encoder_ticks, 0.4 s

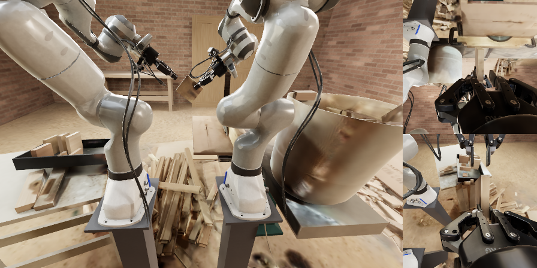R joints -4 -31 2 -149 55 105 67, 369 -51 352, 0 78 -63, 100 -1 0, 17. L joints -27 -37 25 -146 -39 112 100, 366 59 399, 0 -78 -63, 100 0 0, 34. Camera -531 2 533, 89 -8 -45, -8 -100 3
1997,1698,2073,358,2673,3239,2811,17,1746,1624,2337,385,1607,3318,3191,34

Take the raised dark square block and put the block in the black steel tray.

1999,1694,2074,359,2674,3237,2814,0,1749,1621,2335,384,1607,3318,3193,34
